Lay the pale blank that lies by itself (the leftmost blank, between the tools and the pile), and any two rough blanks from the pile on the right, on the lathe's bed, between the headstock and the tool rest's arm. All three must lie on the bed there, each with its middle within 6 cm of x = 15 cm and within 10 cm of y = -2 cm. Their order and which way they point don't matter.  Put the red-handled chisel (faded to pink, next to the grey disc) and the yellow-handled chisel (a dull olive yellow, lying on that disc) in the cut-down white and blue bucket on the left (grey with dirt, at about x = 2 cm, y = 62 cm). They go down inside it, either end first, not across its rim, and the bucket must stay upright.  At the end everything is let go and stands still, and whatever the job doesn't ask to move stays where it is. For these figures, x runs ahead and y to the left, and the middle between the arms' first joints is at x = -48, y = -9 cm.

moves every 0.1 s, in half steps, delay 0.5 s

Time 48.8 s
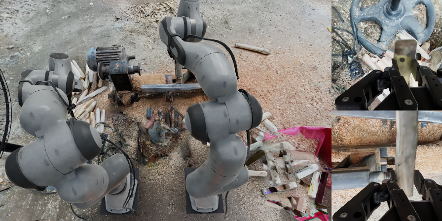C567 R513715418491599489400491501032e540631308 L362735352469588464418494557025e429621280

R439518521 L429494528485514513490
R449528519502500500490 L431496527485514511490
R459540514 L431496527485514511490
R465550512 L431496527487512513490
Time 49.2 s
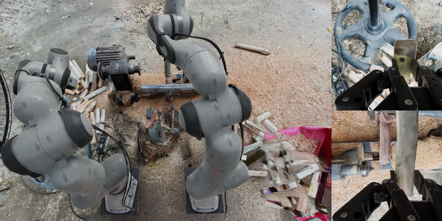C567 R499715422491599489400491500032e535636313 L348733357458581459425494566025e421624288

R473560511 L431498527485512513490
R480564509 L431500527485514513490
R488568509 L431502527485514513490
R486568507 L435514525487512513490
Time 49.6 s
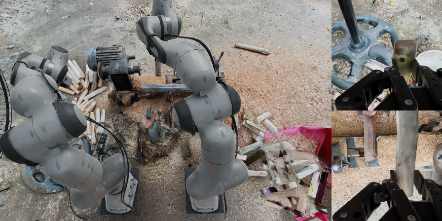C567 R487720425490599490400490499032e531641319 L333732362446572456433495574025e415628295

R486568505 L439526523485510511490e480538549
R488568505 L441534525487510511490e482542551
R490562504 L451544524489508513490
R492556504 L459554516491504512490
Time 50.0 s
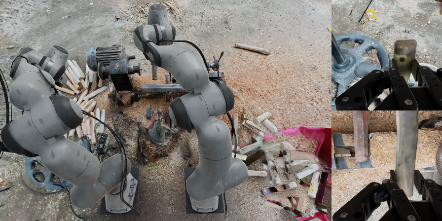C567 R482733427491599490400491499032e528645322 L319731367435561455440496580025e409634303

R492552502 L463562512491504510490
R494548500 L469564514492502508490
R494546500 L477564511494500508490
R494542500 L480562507494500508490
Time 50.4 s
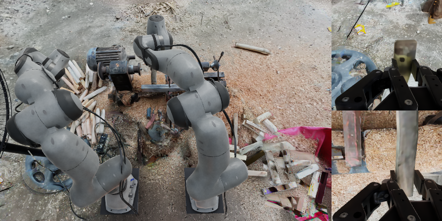C567 R480748428491599490400491499032e526650326 L307737372427551454447499585025e404641311

R496526500 L488540507496500506490
R498510502 L490530506496500504490
R500496500 L490526504
R500496500 L490536502496500502490
